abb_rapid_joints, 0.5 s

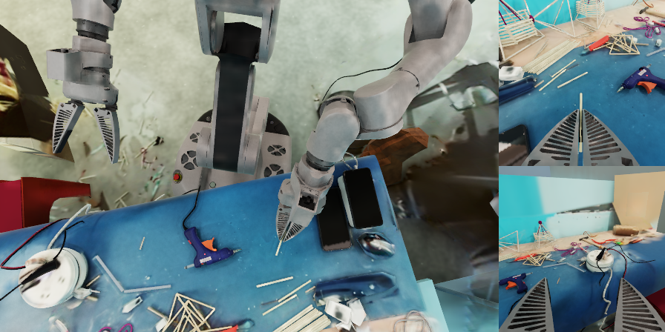R joints -144 5 8 -166 5 -24 6, 211 -261 180, 92 -1 -38, -2 -100 -2, 119. L joints 88 47 -2 -141 -87 59 52, 314 210 52, 65 -11 -75, -18 -98 -1, 3. Base. Camera 300 120 765, -20 -3 -98, -17 99 0
T_ROB_R: MoveAbsJ [-144.4,4.8,7.8,-165.8,4.8,-23.8,6.0], vmax, fine, tool0;
T_ROB_R: g_MoveTo 119.2;
T_ROB_L: MoveAbsJ [88.3,47.4,-1.7,-141.2,-86.5,58.7,52.1], vmax, fine, tool0;
T_ROB_L: g_MoveTo 3.0;
Set_base [0.0,0.0,0.0];

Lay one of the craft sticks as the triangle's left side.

T_ROB_R: g_MoveTo 119.0;
T_ROB_L: MoveAbsJ [91.2,45.3,1.4,-142.1,-81.3,55.5,52.5], vmax, fine, tool0;
T_ROB_L: g_MoveTo 0.0;
